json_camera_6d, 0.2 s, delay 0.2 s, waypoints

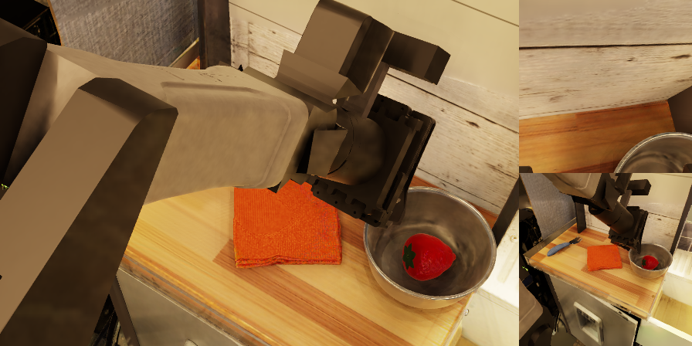R 114 35 680, 58 14 80, 71 39 -59, 29. Camera 605, 0 -59 -81
{"arm": {"position": [0.114, 0.035, 0.680], "rotation": [0.398, -0.909, -0.128, 0.709, 0.393, -0.586], "gripper": 0.029}}

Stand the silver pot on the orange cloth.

{"arm": {"position": [0.113, 0.034, 0.680], "rotation": [0.406, -0.906, -0.124, 0.705, 0.396, -0.588], "gripper": 0.000}}
